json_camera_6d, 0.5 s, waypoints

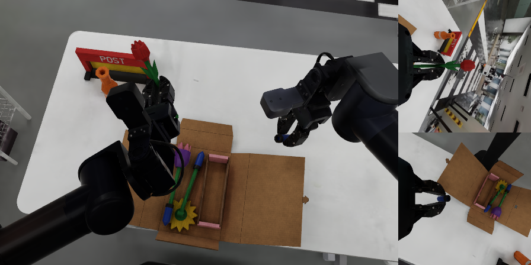R 219 8 852, -15 48 86, -33 -85 42, 19. L -88 -105 747, -2 -68 73, 93 -27 -23, 10. Camera 926, 0 -37 -93
{"right": {"position": [0.219, 0.008, 0.852], "rotation": [-0.932, 0.223, -0.285, -0.331, -0.846, 0.419], "gripper": 0.019}, "left": {"position": [-0.088, -0.105, 0.747], "rotation": [-0.356, -0.679, -0.642, 0.934, -0.274, -0.229], "gripper": 0.010}}

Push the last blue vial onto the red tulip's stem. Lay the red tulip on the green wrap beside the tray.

{"right": {"position": [0.126, 0.063, 0.816], "rotation": [-0.924, -0.232, -0.303, -0.024, -0.757, 0.653], "gripper": 0.000}, "left": {"position": [-0.010, -0.012, 0.754], "rotation": [-0.459, -0.794, -0.399, 0.861, -0.285, -0.422], "gripper": 0.000}}
